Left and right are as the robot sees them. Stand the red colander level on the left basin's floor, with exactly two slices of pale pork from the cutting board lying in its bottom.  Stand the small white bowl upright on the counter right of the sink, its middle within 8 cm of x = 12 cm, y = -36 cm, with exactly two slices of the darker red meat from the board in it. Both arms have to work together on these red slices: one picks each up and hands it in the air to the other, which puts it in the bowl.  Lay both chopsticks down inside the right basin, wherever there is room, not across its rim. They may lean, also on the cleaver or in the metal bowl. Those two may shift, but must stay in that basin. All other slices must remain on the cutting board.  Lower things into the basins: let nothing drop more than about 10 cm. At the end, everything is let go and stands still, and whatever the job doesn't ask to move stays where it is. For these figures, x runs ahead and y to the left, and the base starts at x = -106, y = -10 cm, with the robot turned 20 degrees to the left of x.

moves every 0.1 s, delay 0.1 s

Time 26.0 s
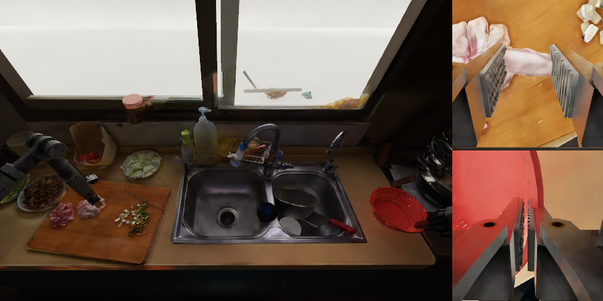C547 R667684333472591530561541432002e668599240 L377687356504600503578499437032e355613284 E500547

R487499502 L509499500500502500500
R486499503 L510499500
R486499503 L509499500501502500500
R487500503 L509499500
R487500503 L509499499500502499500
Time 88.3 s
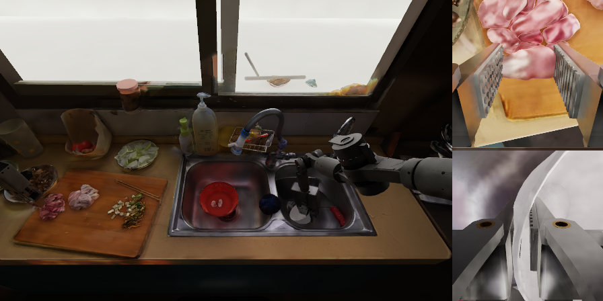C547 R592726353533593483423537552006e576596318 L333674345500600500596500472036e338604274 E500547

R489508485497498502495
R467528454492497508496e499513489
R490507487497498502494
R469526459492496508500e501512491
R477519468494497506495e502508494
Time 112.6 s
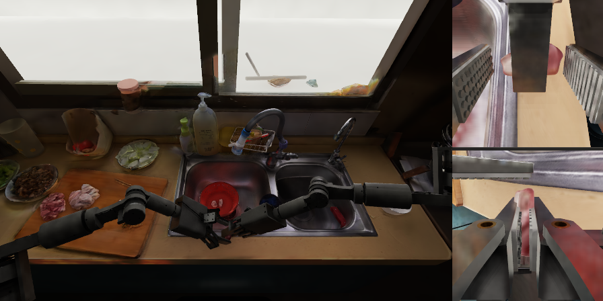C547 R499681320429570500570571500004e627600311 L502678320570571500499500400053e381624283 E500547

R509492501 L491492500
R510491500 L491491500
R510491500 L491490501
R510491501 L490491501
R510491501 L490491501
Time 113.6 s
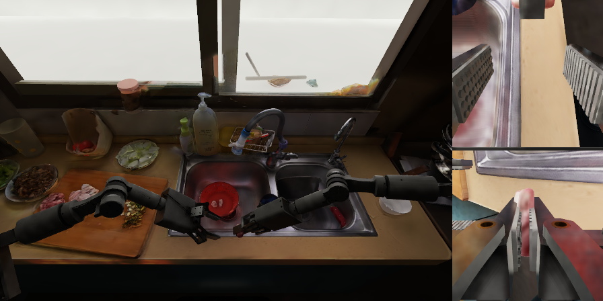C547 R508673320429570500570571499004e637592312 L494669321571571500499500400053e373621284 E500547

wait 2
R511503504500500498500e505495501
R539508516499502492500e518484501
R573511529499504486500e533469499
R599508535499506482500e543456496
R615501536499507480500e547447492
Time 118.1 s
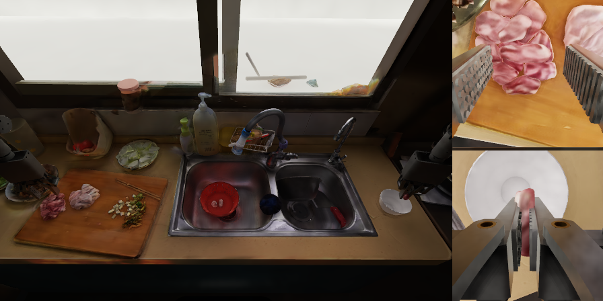C547 R659670351514599500593487465004e673548296 L338675354500600499597500525053e349609285 E500547

hold
hold
R500506501 L500505498500500500514
R499511502 L500510497500500500514
R498513502 L499512497500499500511
R498513502 L499512496
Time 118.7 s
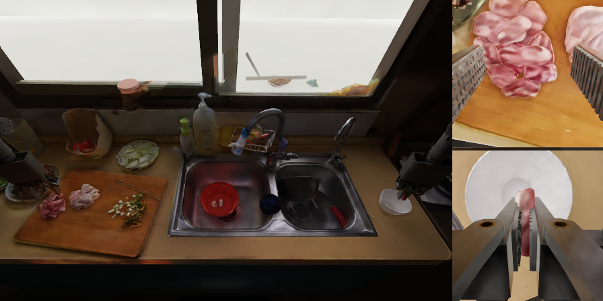C547 R659673352514599500593487465004e673550297 L338677354500600499597500525064e350610284 E500547

R499513501 L499512496
R499514500 L499512496
R499514500 L499512497
R499513500 L500512498
R499513500 L500512499
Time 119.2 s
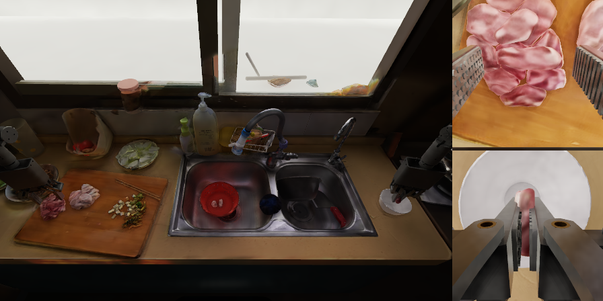C547 R658680353513599500593487465004e671556298 L337683352500600500597500526065e351612282 E500547

R500513500 L500512499
R500513499 L500508499500499500494
R500513499 L500504499500500500494
R500511499500499500516 L500501500500500500494
R499507500500499500516 L500500500500500500489
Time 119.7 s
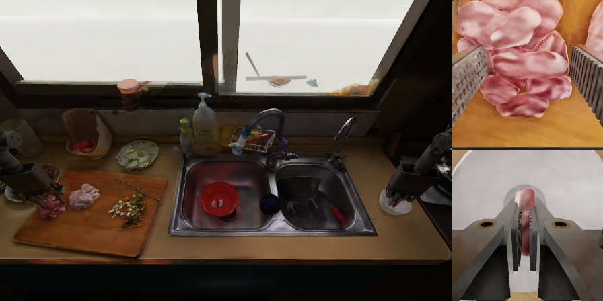C547 R658686353513599500593487465005e670561298 L337687352500600500596500526059e351613281 E500547

R500503500500500500513 L500500500500500500489
L500500500500500500489
R500497500 L501501500500500500489
R500494500 L500501499500500500494
R500490500 L500499499500500500494
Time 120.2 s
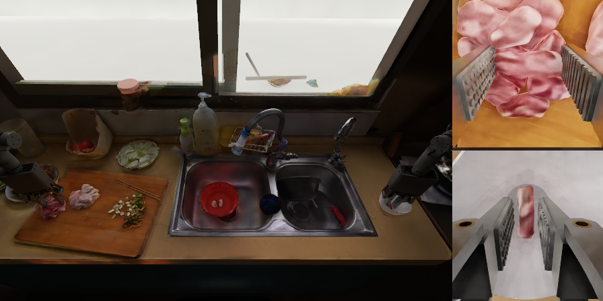C547 R658687353513599500593488465018e670562298 L337687352500600500596500527047e351613281 E500547

R501487500 L500498500500500500494
R501487500 L500494500500500500504
R501487501 L500489500
R500486500500500500516 L500488501
R500486500500500500516 L500488501
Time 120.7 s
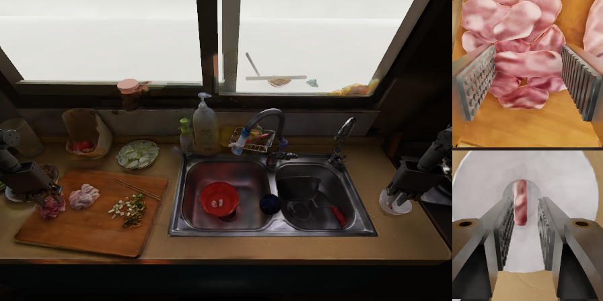C547 R658681352513599500593487465020e671557298 L337685351500600499596501526047e351612281 E500547

R501487501500500499512 L499487500
R501487501 L500487500
R500486501 L500487501
R501486500 L500488501
R500490500 L499490501
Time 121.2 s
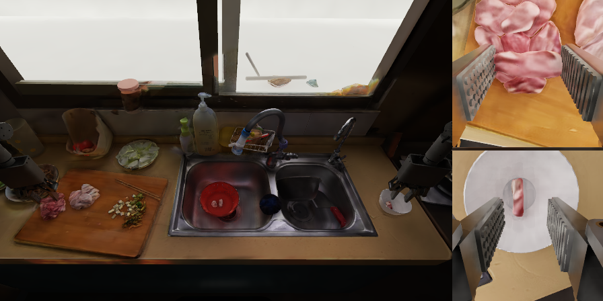C547 R658674352514599499593486465033e672552297 L337678351499600499596501526047e350611282 E500547

R500493501 L499493500
R501496500 L500497500
hold
hold
hold
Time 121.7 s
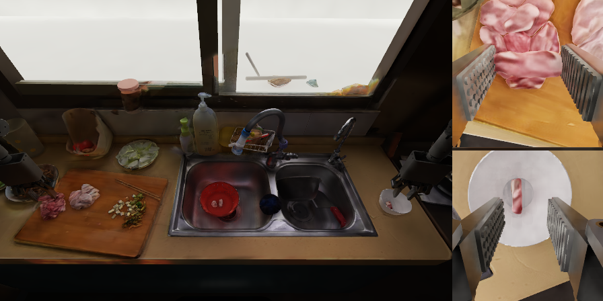C547 R658671352514599500593486465033e673549297 L337675351499600499596501526047e349611282 E500547

hold
L507501502501503499500e501502498
L527504506504511498500e505507493
L553507507507521496500e510513486
L579508504509529494500e515518481
L599505497511534492500e518520477
L612500487513536489500e519520474
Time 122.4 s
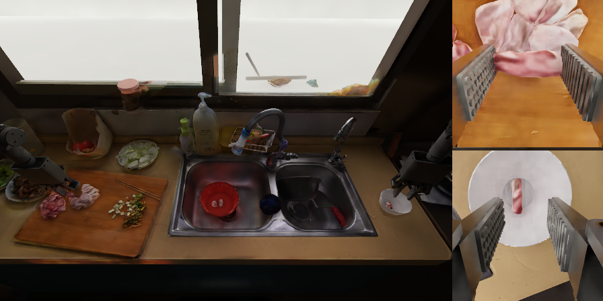C547 R658671352514599500593486465033e673549297 L365676355509599511599492490047e354616277 E500547

L613493477512534488500e519518474
L602488471510529488500e518515477
L580486472509522489500e515512481
L548490480505513493500e509507487
L518496492501505497500e503503496
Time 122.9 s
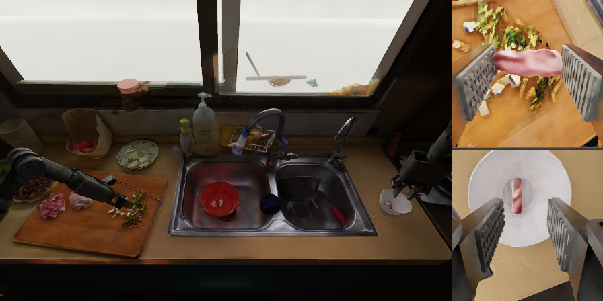C547 R658671352514599500593486465033e673549297 L416671344537591518577481439047e362624266 E500547

L503500499
hold
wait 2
L511502500501503499500e502501501
L540505501504511497500e508502506
L574509498507520494500e515503513
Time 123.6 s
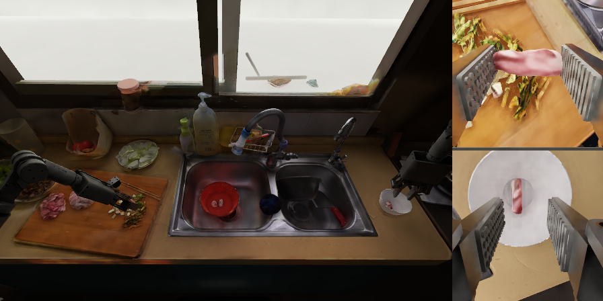C547 R658671352514599500593486465033e673549297 L423671343541589518572480433047e364624266 E500547

L601511491510527492500e521504518
L615512479512530491500e526503521
L617510468512531489500e528502521
L607510459512530490500e528501521
L587509457511525492500e525500518
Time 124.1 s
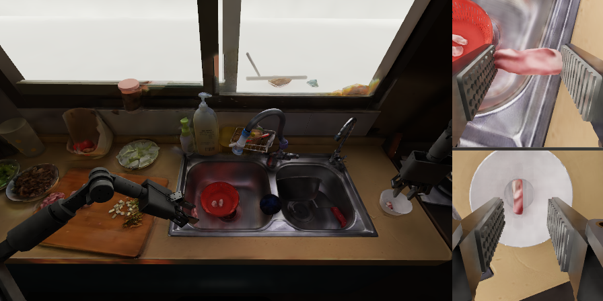C547 R658671352514599500593486465033e673549297 L479676334563577508525490404047e376626275 E500547

L565507461509519494500e520500514
L536505476505511496500e513500508
L513503490501505499500e505500504
L502501499
hold
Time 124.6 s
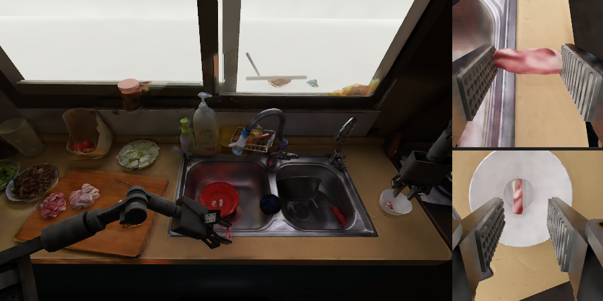C547 R658671352514599500593486465033e673549297 L503679320571571499500499400047e384626280 E500547

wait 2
R476503502501498505500e498501502
R418508502504492515500e494503508
R359504491506488525500e490505514
R333490471504487531500e487504517
R351477458501489529500e487503517
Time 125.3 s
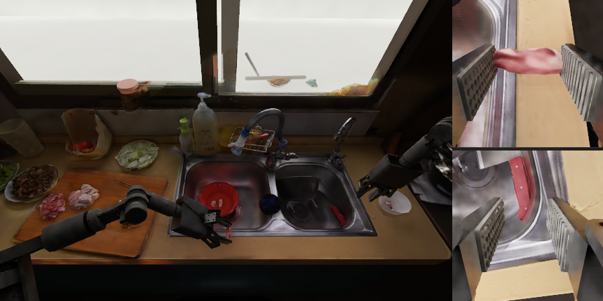C547 R615671350486599506596515477033e670550301 L503679320570571499500499400047e384626280 E500547

R405479464499493519500e491501511
R464491484499497507500e496501505
R495499497
hold
hold
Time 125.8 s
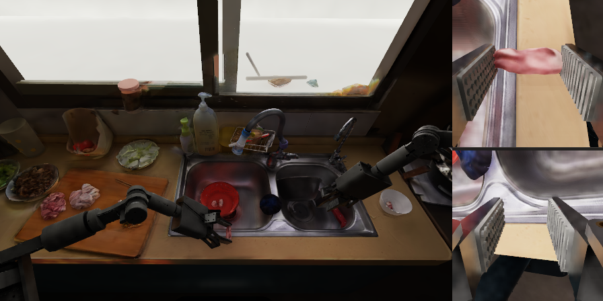C547 R581665338463593504591537484033e666553306 L503679320570571499500499400047e384626281 E500547

hold
R490503500501499502500e497506502
R466512497501497505500e489523509
R435521491501496509500e477543515
R407523484502494514500e465557518
R390518475502493517500e456563516
R385510467501494517500e449563512
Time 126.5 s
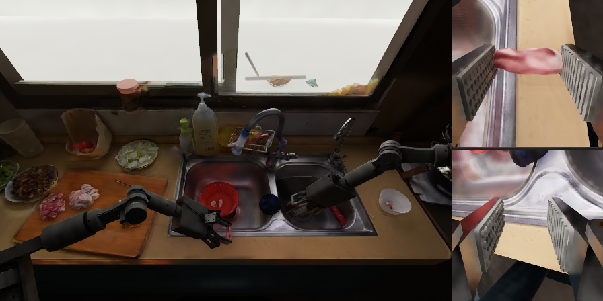C547 R550673335448585504585552493033e656569311 L503679320570571499500499400047e384626280 E500547

R392500464501494517500e449555507
R412494467500495514500e457542502
R447494477499497509500e472525500
R480497490500499504500e490509500
R497500498
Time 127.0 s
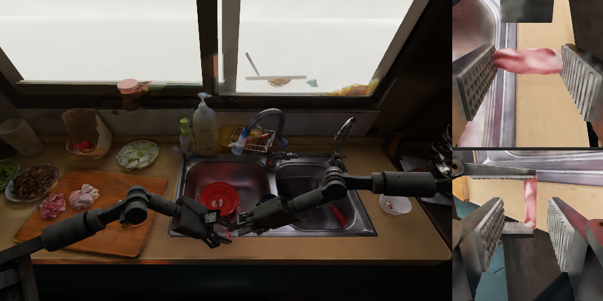C547 R507672321429570500570571499033e635591314 L503679320570571499500499400047e384626280 E500547

hold
hold
hold
R497505500
R494510500
R493511499
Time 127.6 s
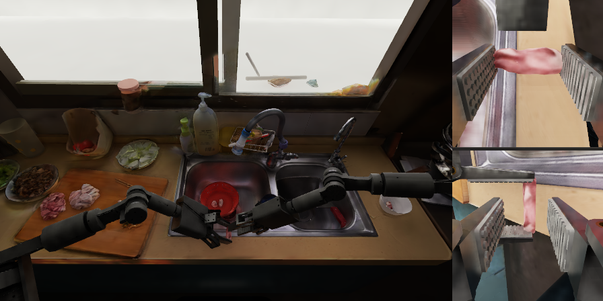C547 R506674321429571501571571499033e634592314 L503679320570571499500499400047e384626280 E500547

R492509499
R491509500
R491509500
R491509499 Le496497505
R491509499 Le495497505
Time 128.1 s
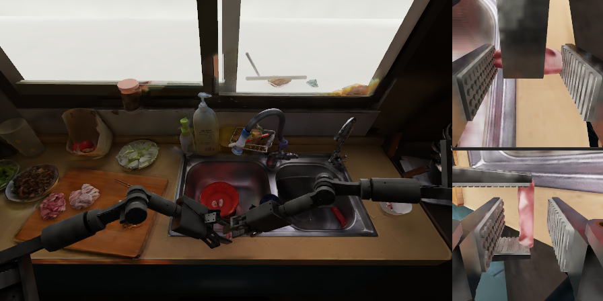C547 R502679321429571501571571499033e630596313 L503679320571571499500499400047e384625281 E500547

R492507499500499500494
R495505499500500500494
R498502500500500500489
R499500500500500500489
R500500500500500500489
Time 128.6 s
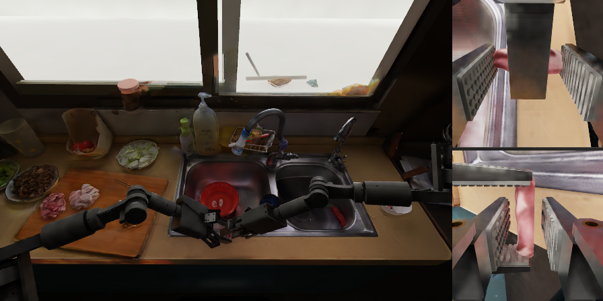C547 R499682321429571501571571500021e627599313 L503679320570571499500499400047e383625282 E500547

R500500500500500500491
R500500500500500500493
R500500500500500500494
L500500500500500500518
L500500500500500500518e496498504
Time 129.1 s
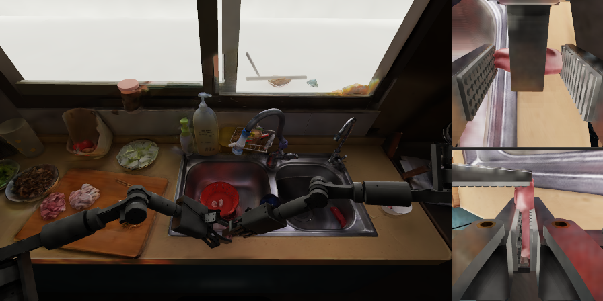C547 R499682321429571501571571499004e627599313 L503679320570571499500499400048e383625282 E500547

L500500500501500500515e496497505
R500501500500500500504 L499500500501500500505
R502498499 L497498500
R504496500 L496497500
R507494501 L493494500
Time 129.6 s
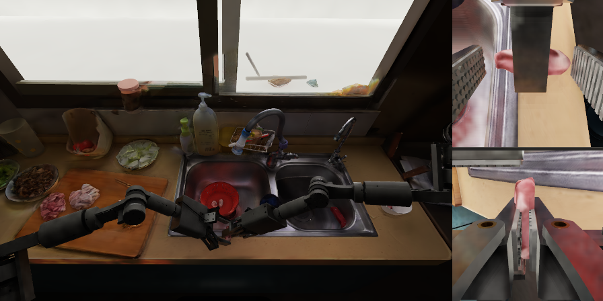C547 R499681320429570500570571499004e627598313 L503678320571571500500500400063e381624283 E500547

R509492500 L491491500
R510491500 L491491501
R510491501 L491491501
R510491501 L490491501
R510491501 L490491500
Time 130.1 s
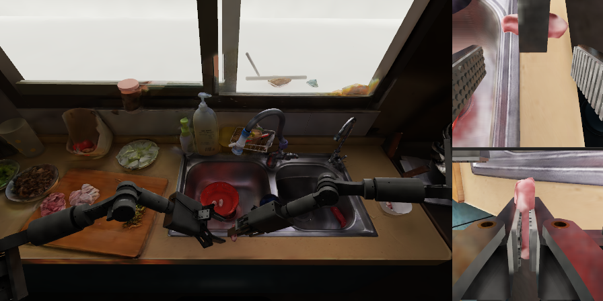C547 R504677320429571500571571499004e632595313 L498673321571571500499500400063e377622284 E500547

R510491501 L490491500
R509491500 L491492500
R505495500 L495496501
hold
hold
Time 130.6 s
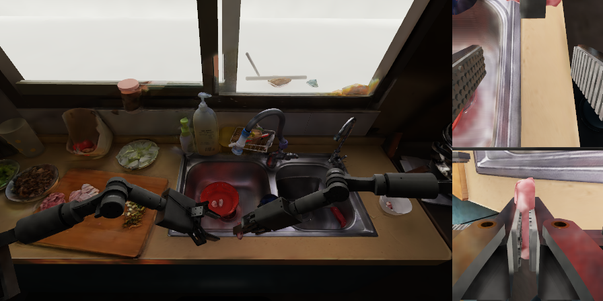C547 R508673320429571500571571499004e637590314 L494670321571571500500500400063e373621284 E500547

hold
R511503505500500498500e504495501
R539509516500501492500e517482502
R573513528499503486500e531466502
R599509535499505482500e541451500
R614500537499507479500e544442495
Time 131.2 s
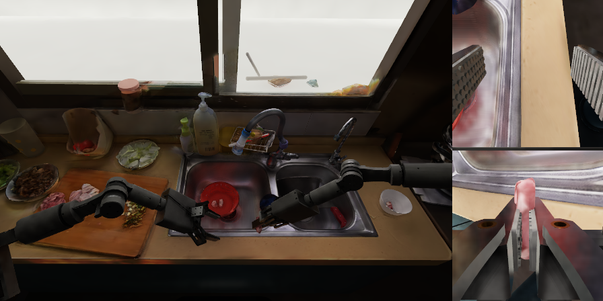C547 R530676328440580501580560496004e645581314 L494670321571571500500500400063e373621284 E500547

R617491533499507480500e542439489
R604483525499507483500e535443486
R583481516498507487500e526453486
R550486509499504493500e515471490
R520495504500501497500e506489496
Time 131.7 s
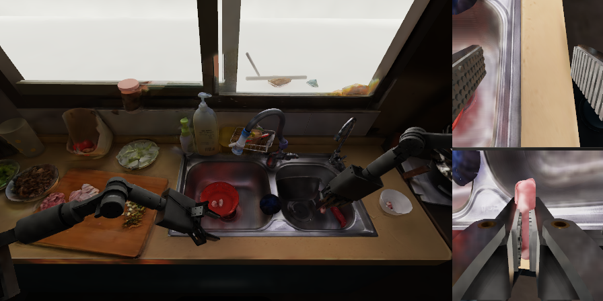C547 R582670341468595504593532484004e663554309 L494670321571571500500500400063e373621284 E500547

R504499501
hold
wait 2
R520505508501502496500e503499497
R574513525501505486500e509495490
R632514534499509476500e515490483
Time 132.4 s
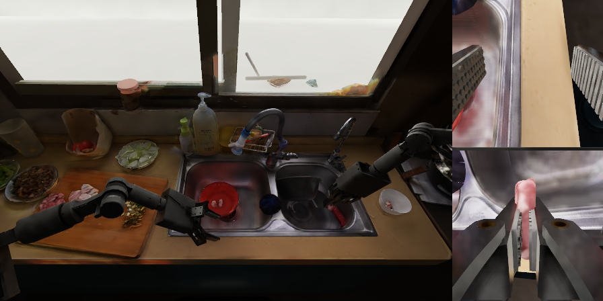C547 R592671344474597505595526482004e665551307 L494670321571571500500500400063e373621284 E500547

R662505527497513473500e518487479
R650493510496513476500e516487480
R600489499496509484500e510490487
R539494498498504494500e504496495
R506499500
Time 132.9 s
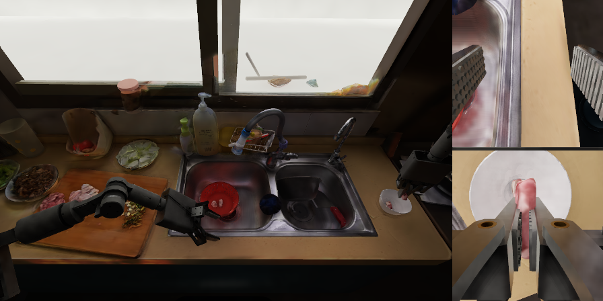C547 R659670352514599500593487465004e672545299 L495670321571571500499500400063e373621284 E500547

hold
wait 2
L486506508501502504500e495494509
L450517529504507514500e483479529
L412517554506511523500e471460548
L392501569506511525500e465446553
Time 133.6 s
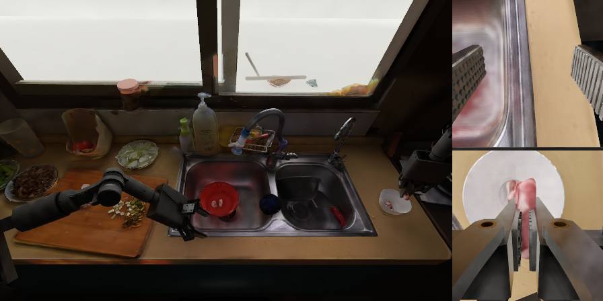C547 R660670352514599500593487465004e672545299 L479675327559580496491502400063e368615291 E500547

L401483564505509521500e469446543
L435480543503505512500e480462526
L475489519502501504500e492484510
L496498504
hold
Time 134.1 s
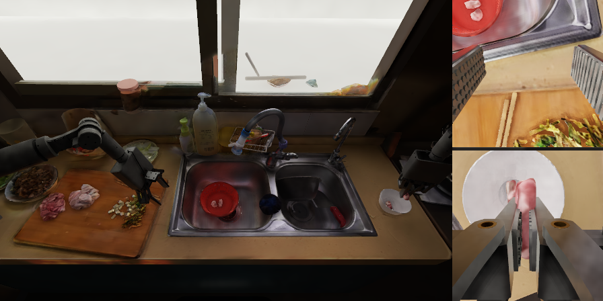C547 R660670352514599500593487465004e672545299 L445670350537593496480504402063e357596308 E500547

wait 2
L491504505500502502500e500496504
L468513519502506509500e499485512
L441519537504509516500e498472521
L419514551505510520500e497463525
L409504554505509520500e497461523
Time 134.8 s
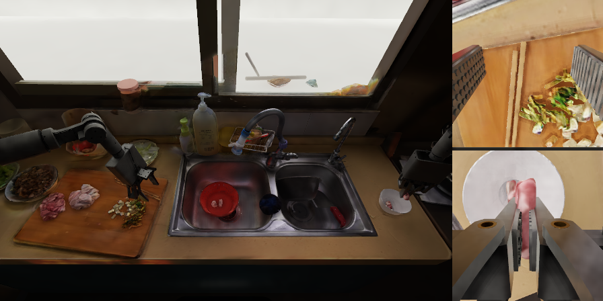C547 R660670352514599500593487465004e672545299 L427676360521598496468503405063e357589313 E500547

L419495548504506517500e497466518
L446493532502503511500e499478511
L479496513501501504500e500492504
L497499502
hold
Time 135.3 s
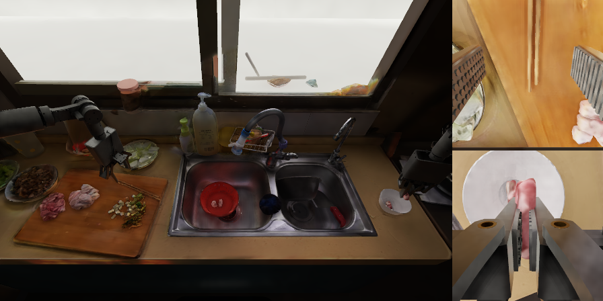C547 R660670352514599500593487465004e672545299 L398675377500600500460500408063e356577320 E500547

hold
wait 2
R501505499 L499506500500500500494
R502510499 L499511499500500500494
R503512499 L499513497500500500494
R503512499 L499513497500501500489
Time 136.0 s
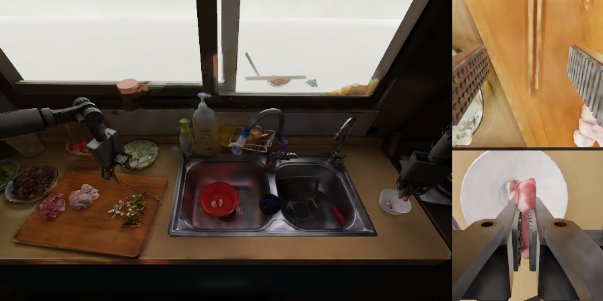C547 R660672352514599500593487465004e672547299 L398677376500600500460500408057e356578320 E500547

R502512499 L499513498500501500489
R501512499 L499513498500500500489
R500512499 L499513498499500500489
R500512499 L500513499499500500489
R500512500 L500512499500500500490
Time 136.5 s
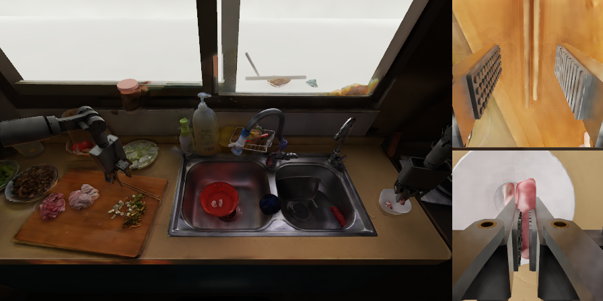C547 R661679352514599500593487465004e671551299 L397684376500600500460500409036e357581319 E500547

R499512500 L500511499
R499512499 L500510499
R500512499 L500509499
R500508500500499500517 L499505499500500500494
R499505500500499500517 L500501500500500500494
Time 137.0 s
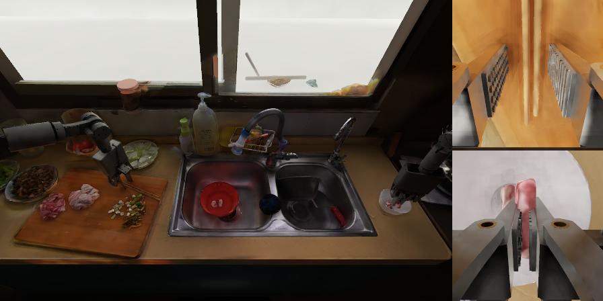C547 R661685352514599500593487465005e670555300 L398689375500600500460500408030e359583318 E500547

R499502500500500500513 L500500500500500500489
L499500500500500500489
R500498500 L500500500500500500489
R500496500 L500501499500500500491
R501492500 L500500500500500500493
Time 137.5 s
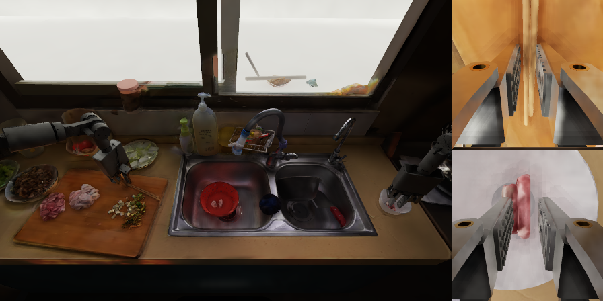C547 R660685352514599500593487465019e670556300 L398689376500600501460501409011e359583318 E500547

R501489500 L499500500500500500494
R501488500 L499498500500500500495
R500489500 L500495499500500500495
R500489500500500500521 L500491500500500500495
R500488500500500500521 L500488501500500500504
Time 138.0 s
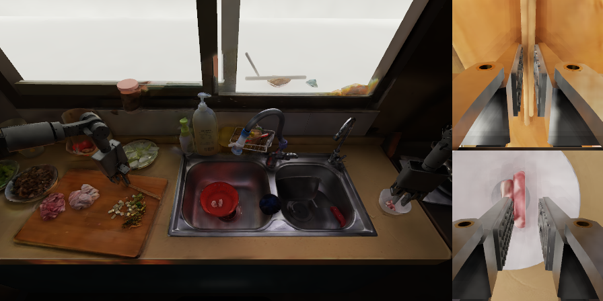C547 R661680351514599500593487466022e671552299 L397688375500600500459500409008e358583318 E500547

R501488501500500500516 L500487501
R501488501 L500486501
R500488500 L500486500
R500488501 L500487500
R500489501 L500487501
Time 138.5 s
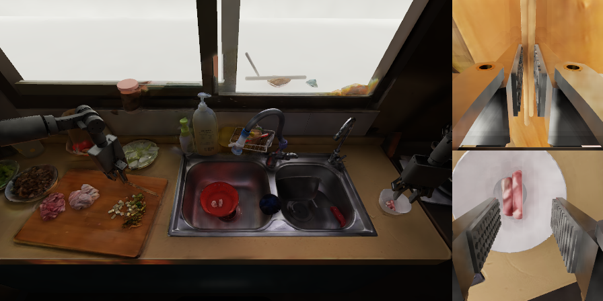C547 R661673351514599499593487466039e672547298 L397681375500600500459499409008e356579318 E500547

R501489501 L500487501
R501491500 L500490501
R500493500 L500492501
R500496500 L500496500
hold
